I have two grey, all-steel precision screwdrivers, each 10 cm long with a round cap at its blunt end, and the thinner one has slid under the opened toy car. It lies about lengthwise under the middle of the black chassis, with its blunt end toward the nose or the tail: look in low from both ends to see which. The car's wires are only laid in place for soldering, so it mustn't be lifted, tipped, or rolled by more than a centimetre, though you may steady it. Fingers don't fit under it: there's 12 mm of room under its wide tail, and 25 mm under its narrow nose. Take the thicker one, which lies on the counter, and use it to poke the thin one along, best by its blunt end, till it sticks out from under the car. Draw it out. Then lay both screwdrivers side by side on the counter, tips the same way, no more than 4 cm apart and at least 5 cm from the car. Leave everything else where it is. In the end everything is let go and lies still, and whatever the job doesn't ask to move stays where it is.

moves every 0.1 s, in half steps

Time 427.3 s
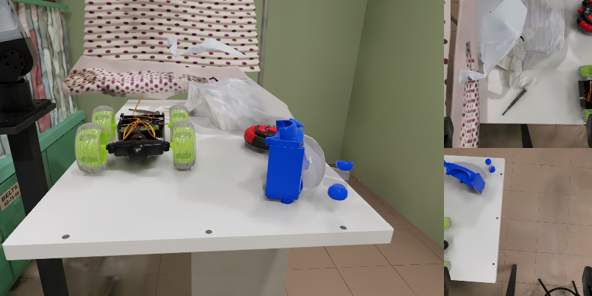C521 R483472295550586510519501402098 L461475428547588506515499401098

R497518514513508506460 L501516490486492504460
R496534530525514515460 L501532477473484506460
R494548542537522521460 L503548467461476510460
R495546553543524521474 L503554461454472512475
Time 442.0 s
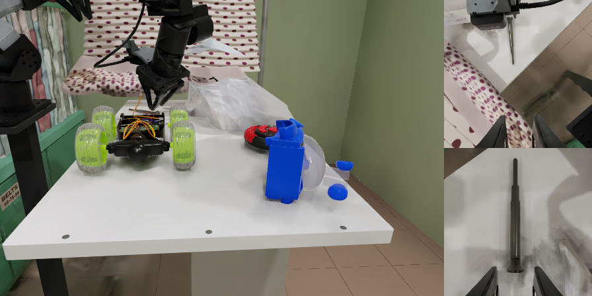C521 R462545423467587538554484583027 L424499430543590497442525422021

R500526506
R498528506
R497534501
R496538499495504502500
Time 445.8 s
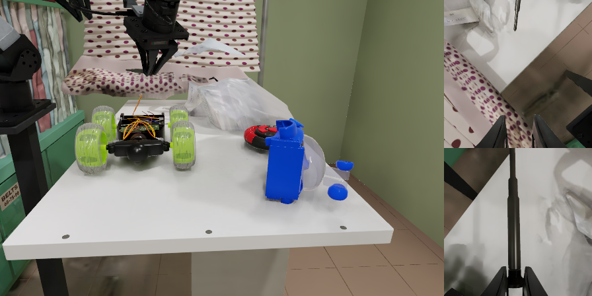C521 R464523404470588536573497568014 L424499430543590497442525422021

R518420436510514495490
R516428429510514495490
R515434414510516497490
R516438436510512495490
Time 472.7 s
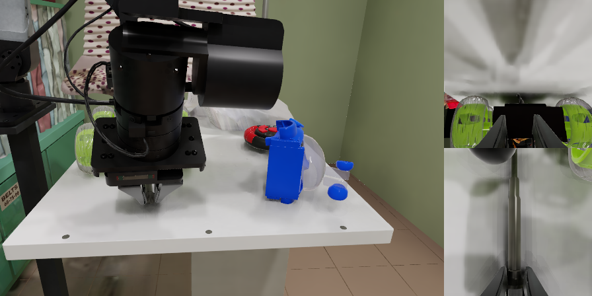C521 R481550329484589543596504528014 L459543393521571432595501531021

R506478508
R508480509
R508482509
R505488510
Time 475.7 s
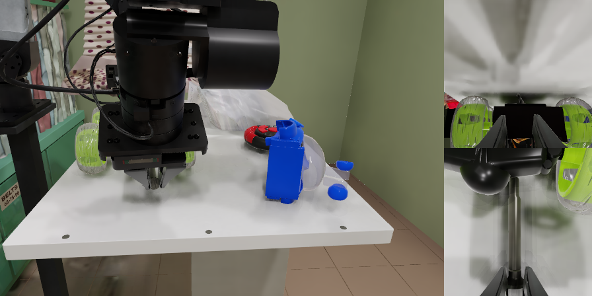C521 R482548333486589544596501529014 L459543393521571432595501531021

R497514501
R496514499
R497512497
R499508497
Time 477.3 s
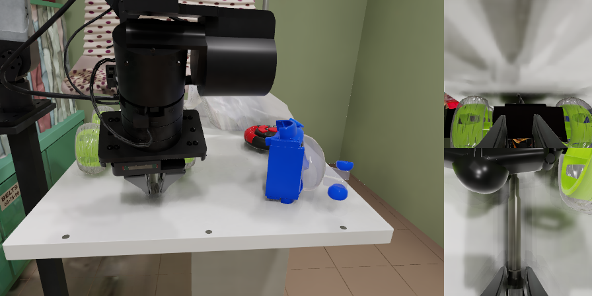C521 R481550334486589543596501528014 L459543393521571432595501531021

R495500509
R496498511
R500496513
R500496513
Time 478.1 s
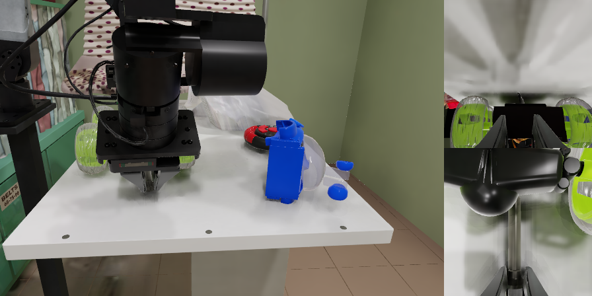C521 R479550336484589543596503529014 L459543393521571432595501531021

R505494504
R505494504
R505494504
R505494504
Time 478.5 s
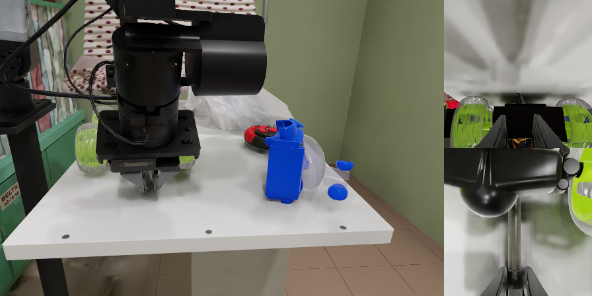C521 R479550336484589543596503528014 L459543393521571432595501531021

R506494502
R506494502
R506494502
R506494502
R504494501
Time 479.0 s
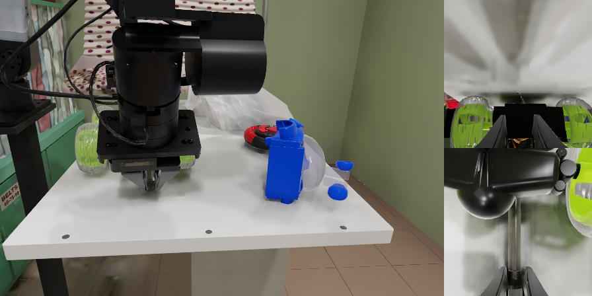C521 R479550337485589543596502528014 L459543393521571432595501531021

R502494501
R502494501
R500494500
R500496500
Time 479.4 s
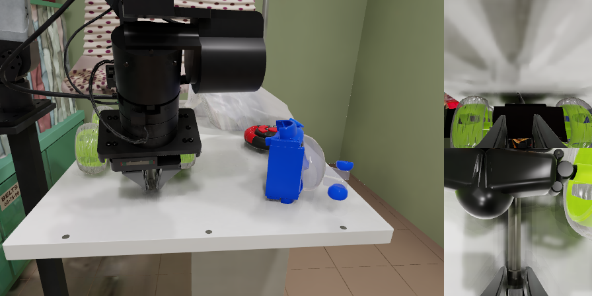C521 R480550337486589543596501528014 L459543393521571432595501531021

hold
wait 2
R499498504 L500482500504510489500
R498498506 L500466500507522479500
R495498509 L500450500511532468500
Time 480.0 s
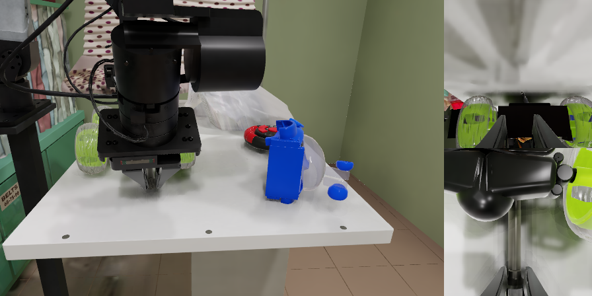C521 R479550337486589543596501528014 L458543393520571432596499527021

R494498511 L504436501514538460500
R495498513 L508428503515542455500
R495500515 L504430501515544455500
R495502515 L500450500515544455500
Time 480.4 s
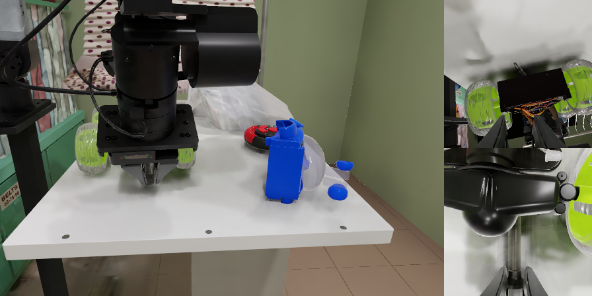C521 R478549339485589543596502529014 L459534393521571432598480509021

R495502515 L498466499515544455500
R495502513 L500478500515544455500
R495502513 L504480501516544453500
R495502513 L508480503517542451500
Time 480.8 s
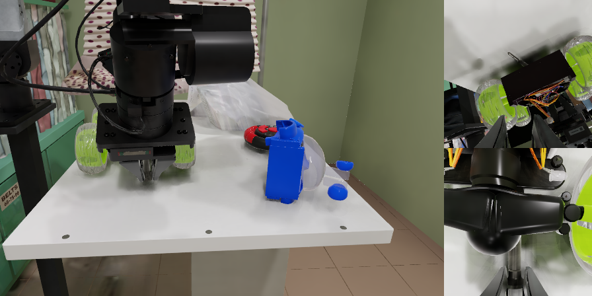C521 R477549342485589543596502529014 L458533393520571432593464489021

R497502514 L508480503517542449500
R499502510 L508482503517544449500
R502502505 L508484503517544449500
L506486500519544450500
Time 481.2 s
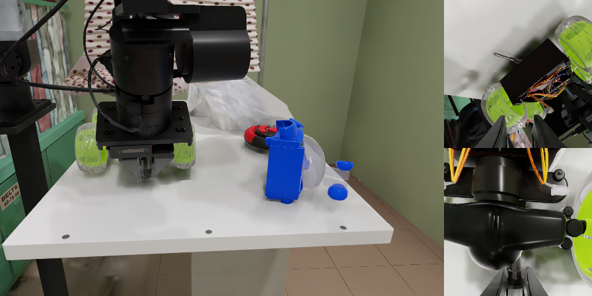C521 R477549343485589543596502528014 L458532393521571432580448470021

L506486500519544450500
L506486500519544450500
L506490502519544450500
L506492502519544450500
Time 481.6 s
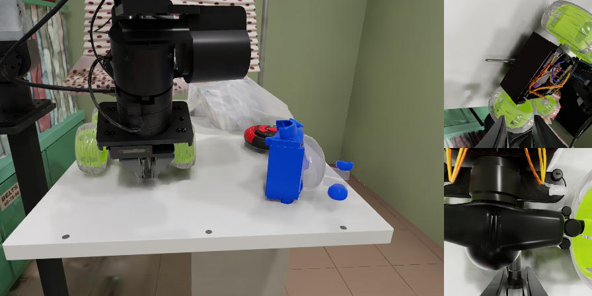C521 R477549343486589543596502528014 L458532393521571433563437454021

L506492502520544448500
L506492502520544448500
L508490503521544446500
L510490501521544446500
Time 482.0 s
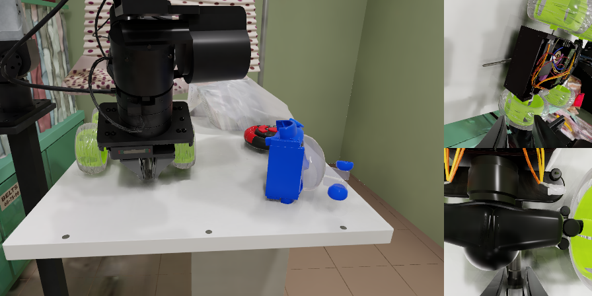C521 R477549343486589543596501528014 L457532393522571433541431440021

L510490501521544444500
L512490502521544444500
L512490502523546445500
L514490503523546445500
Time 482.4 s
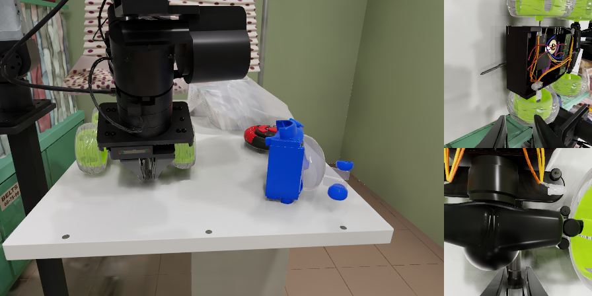C521 R477549343486589543596501528014 L457532393523571433515430431021

L512492502523546445500
L511492504521544444500
L512492502521544444500
L514490503521544444500
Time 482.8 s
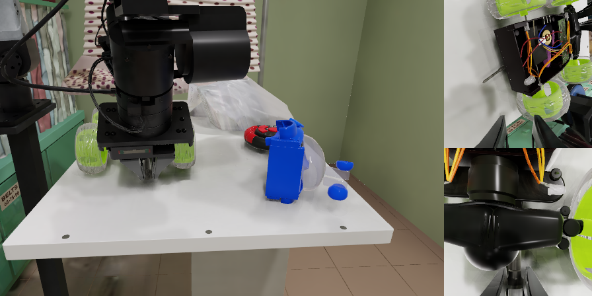C521 R477549343486589543596501528014 L456532393523571434488434426021

L515488501523546445500
L514488503523546445500
L514490503523544445500
L512490502523544445500
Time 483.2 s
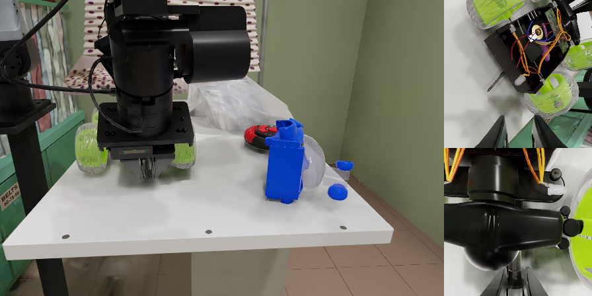C521 R477549343486589543596501528014 L457532393525571434463445426021

L512492502523544445500
L513496498523546445500
L516502497523546446500
L517514493523546446500
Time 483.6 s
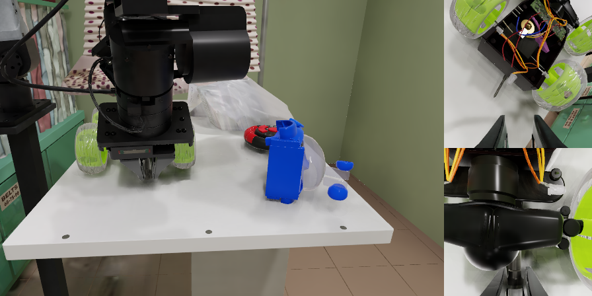C521 R477549343486589543596501528014 L457533393526571435440459431021

L518522489523548446500
L518518491517536457500
L520518492515534461500
L522520493515530463500
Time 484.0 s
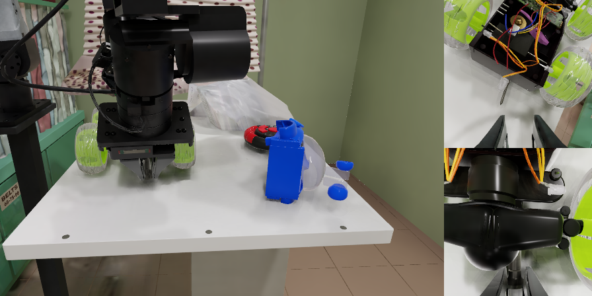C521 R477549343486589543596501528014 L457536392527571435424474440021

L520522490514530465500
L517516493512524470500
L519512494512522472500
L519512494512522472500
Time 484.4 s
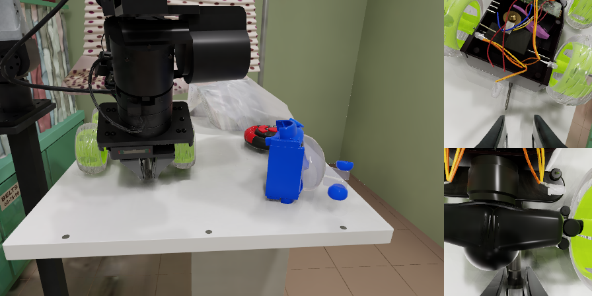C521 R477549343486589543596501528014 L458539391527571436417484447021

L515516493511522474500
L515518493511522474500
L515516493511522474500
L515508494508516477500
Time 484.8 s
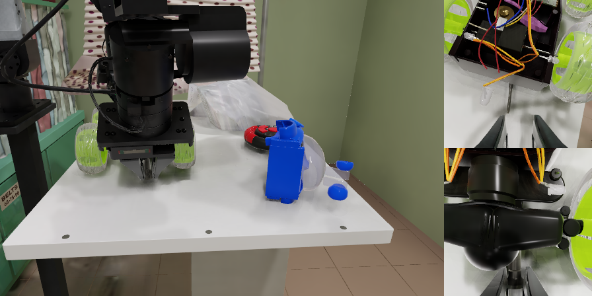C521 R477549343486589543596501528014 L458542390527572436412491453021

L514504496506512481500
L514500496505508485500
L514498496505508487500
L511498498504508489500
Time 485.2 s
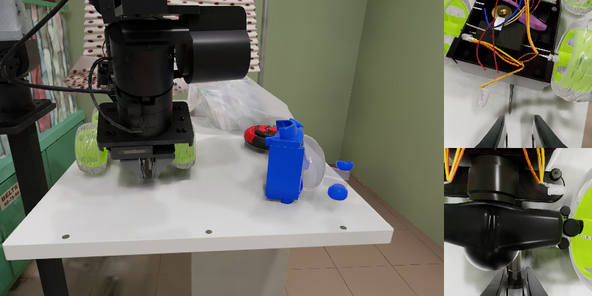C521 R477549343486589543596501528014 L458542390528571436411494455021

L510498497503506491500
L510500497503506492500
L507500498502504494500
L504500499
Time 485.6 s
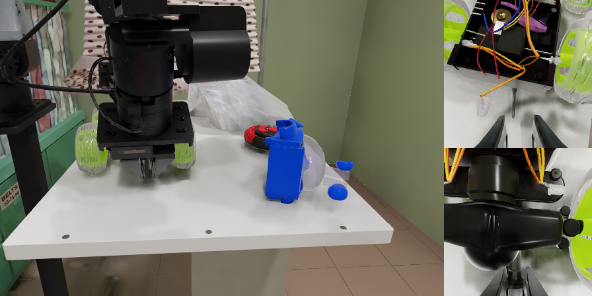C521 R477549343486589543596501528014 L459542389528571436410498457021

hold
hold
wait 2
R504500482 L504508495
R510500465 L508516490500504500500
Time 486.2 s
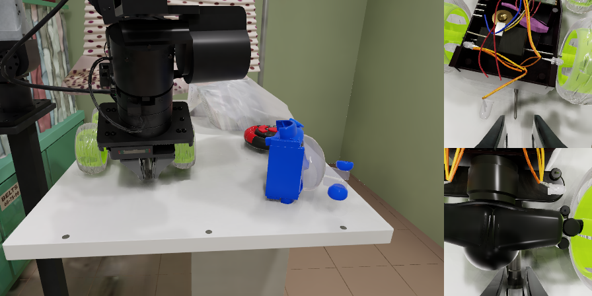C521 R477549343486589543596501528014 L460542389528571436409499458021

R515498444 L511526485
R516498429 L513530486499504502500
R512496422499494502490 L512526489
R513492420499490502490 L511522493500500500500
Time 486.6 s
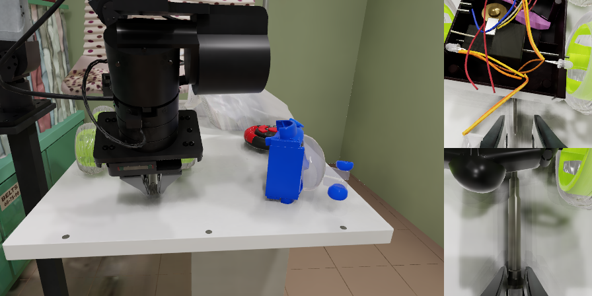C521 R481550331489589544597500524014 L461547387525571435407498462021

R512490422499490502490 L510516495
R516488427499488502490 L506516496
R511476444501488504490 L501518498
R503464461500488506490 L499518497499496504500
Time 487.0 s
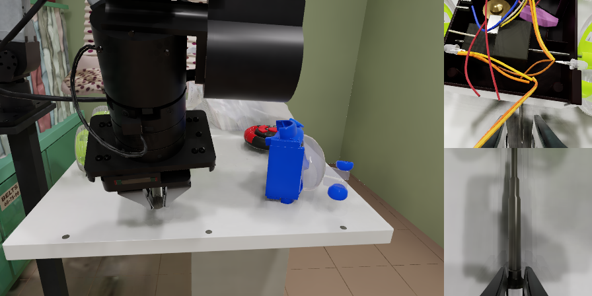C521 R486546320491589544597498524014 L462549386526571435407501463021

R492444480499490508490 L498514499498496506500
R486434493499490510490 L498508499496496505500
R484430497499492508490 L498504499497496503500
R485430499500494506490 L498502499497496503500
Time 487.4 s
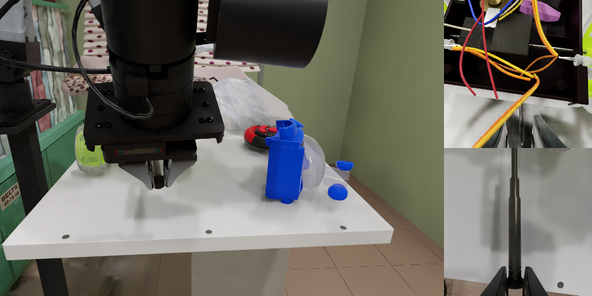C521 R486538319489589544596499527014 L462550386526571435407500463021

R484438499501496504490 L498502499497496503500
R485448499500496506490 L496502499496496505500
R487454500500496506490 L496502499496496505500
R491458501501496504490 L496502499499496504500
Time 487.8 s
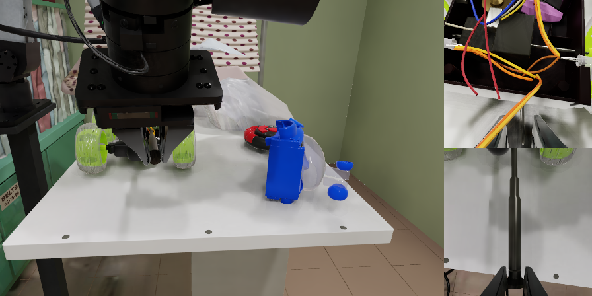C521 R486532319488589544596500527014 L462550386526571435407500463021

R491462501
R489464501 L496502501
R491464501
R493462502
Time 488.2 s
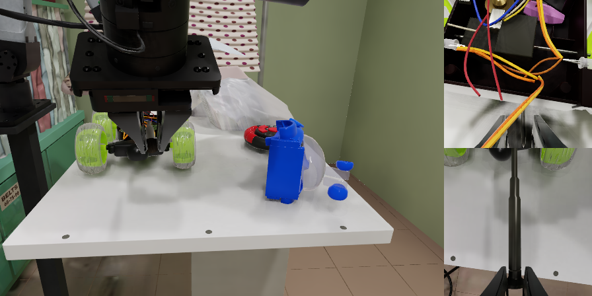C521 R485530319487589544596501527014 L462550386527571435408500462021

R496468501
R496474501
R494480500
R494480500
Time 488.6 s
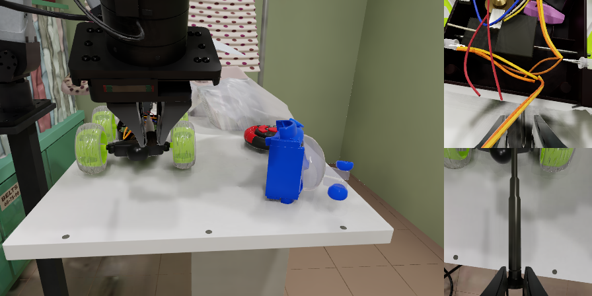C521 R485528319487589544596501527014 L462550386527571435408500462021

R496480501
R496480501
R497484501
R496490501
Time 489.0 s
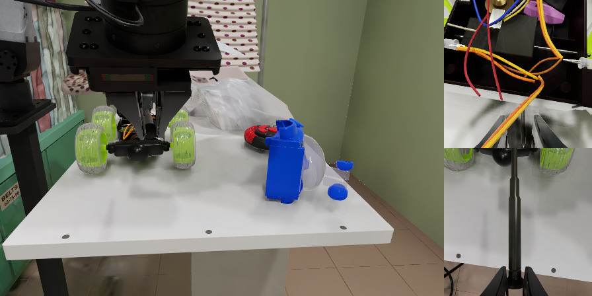C521 R485526319487589543596501527014 L462550386527571435408500462021

R497496501
hold
hold
hold
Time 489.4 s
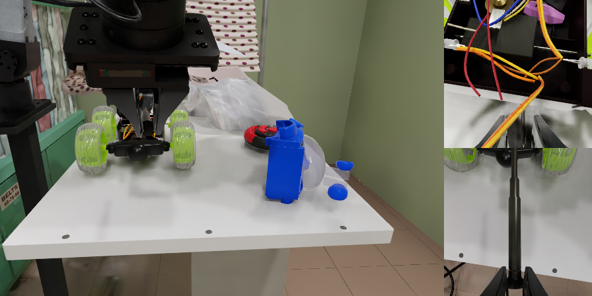C521 R484526319486589543596502528014 L462550386527571435408500462021

hold
hold
L498500499499500502480
L498500499499500502480
L498500499499500502494
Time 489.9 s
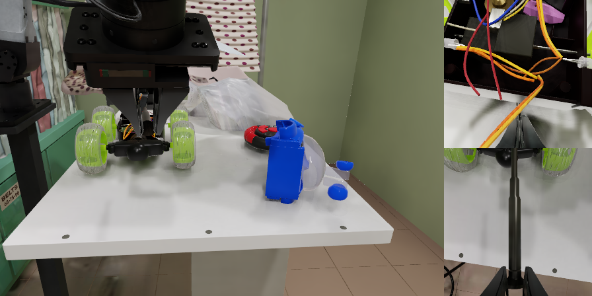C521 R484526319486589543596502528014 L462550386527571435408500462003

hold
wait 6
L494500511503500503499
L488500521508498503499
L479500537509494503499
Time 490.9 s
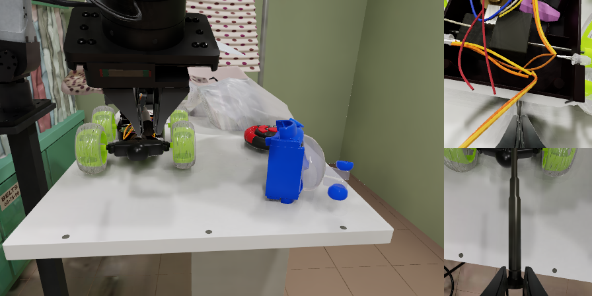C521 R484526319486589543596502528014 L461550387525572435408497461003

L472500552511490499499
L468500563511488498499
L465498564510488495499
L466498562511490493499
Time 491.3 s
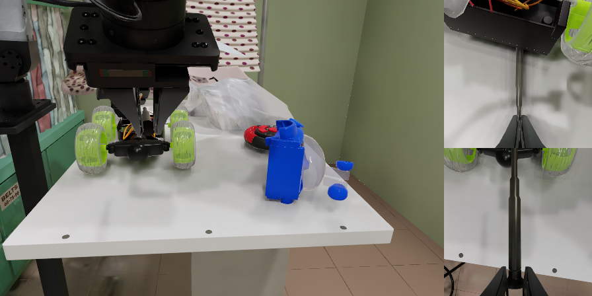C521 R484526319486589543596502528014 L455550396529574439413494452003

L465498560511492493499
L471492555510488491499
L476486551510482491499
L486476546510472491499
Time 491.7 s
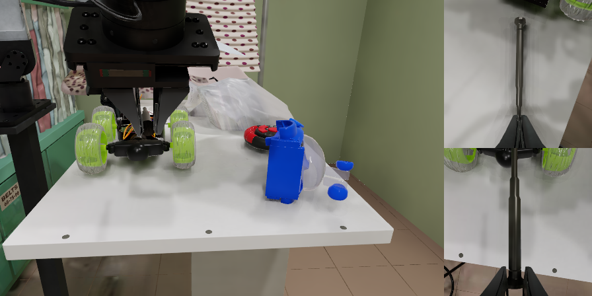C521 R484526319486589543596502528014 L448550404534576445419494442003

L497464546508464488499
L507462547506456489499
L510464552503450491499
L508476556501448492499
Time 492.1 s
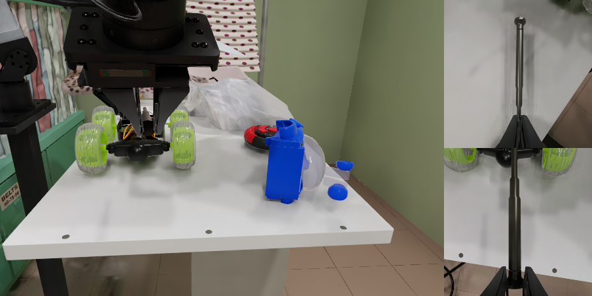C521 R484526319486589543596501528014 L445546410546578456434497425003

L507484560501450492499
L510488550501462492499
L517494544504470489499
L522496541506478487499
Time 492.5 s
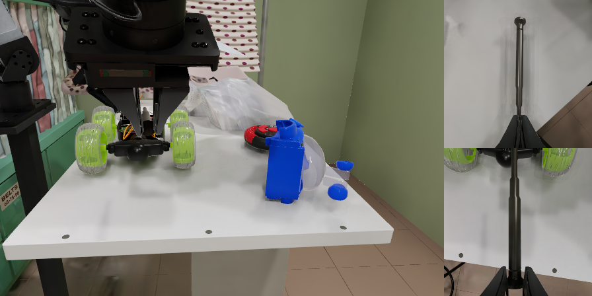C521 R484526319486589543596501528014 L442547415550578464450492414003

L524498542510480484499
L529492539512486483499
L531494534513492481499
L534496531513496481499
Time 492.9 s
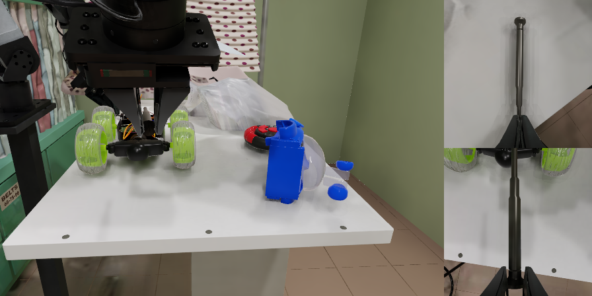C521 R485526319486589544596501528014 L442549416551579467456491411003

L532500530511496480499
L533502528510498482499
L531502527510498482499
L527500526511498485499
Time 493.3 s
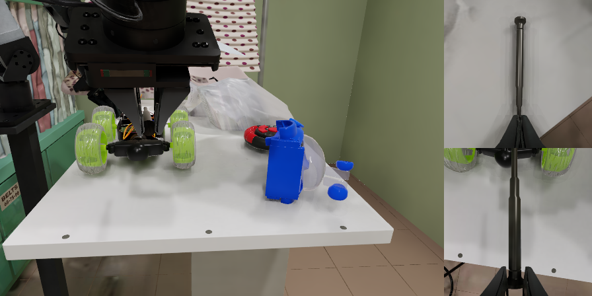C521 R485526319486589544596501528014 L443550417554577467456492411003

L523498525511498487499
L521496526513498487499
L519496524512498489499
L519496524512498489499
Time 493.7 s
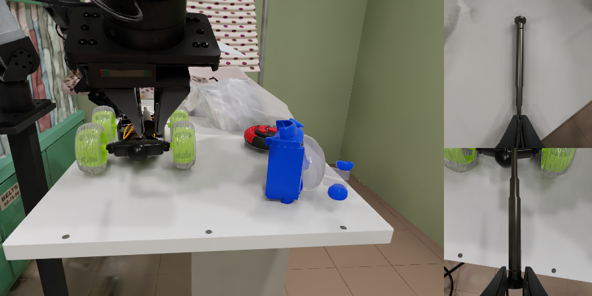C521 R485526319486589544596501528014 L443550417554577467456493411003

L519496524510498489499
L518496523510498491499
L516496520509498492499
L513494513506498494499
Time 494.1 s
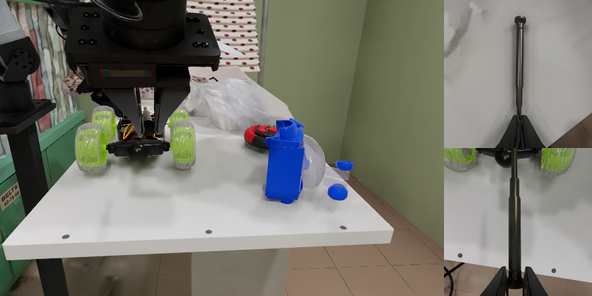C521 R485526319486589544596501528014 L445550419557577470456497410003

L510494508504500495499
L506496502
L504496499
L503496497
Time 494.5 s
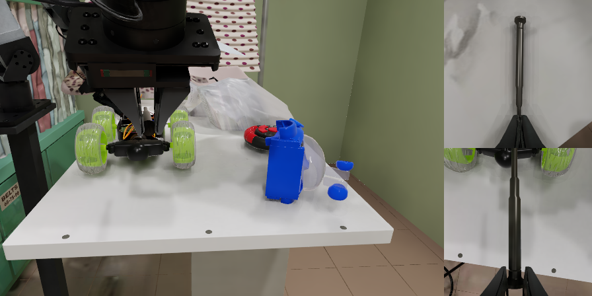C521 R485526319486589544596501528014 L445550420558577472457499410003

L503496497
L503496497
L503496497
L503496497
L503496497
L501496496
L503496497
L503496499
hold
